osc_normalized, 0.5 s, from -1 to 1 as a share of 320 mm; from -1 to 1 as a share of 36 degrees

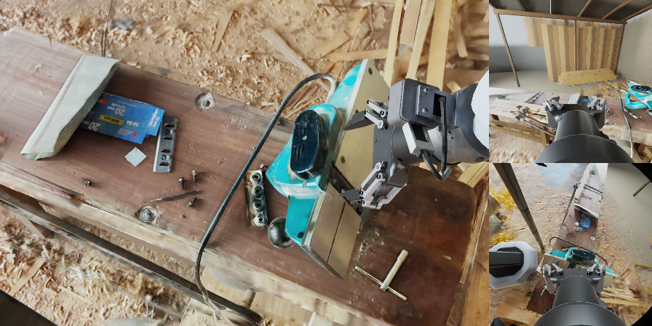R 450 -191 251, 30 39 -87, 95 -20 23, 90. L 420 330 258, 93 -26 -25, -26 -96 0, 90. Camera 121 -26 941, 44 -4 -90, -10 -100 0

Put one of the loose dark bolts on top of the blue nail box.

[0.042, 0.075, -0.005, -0.084, 0.031, 0.081, -1.00, 0.000, 0.000, 0.000, 0.000, 0.000, 0.000, -1.00]
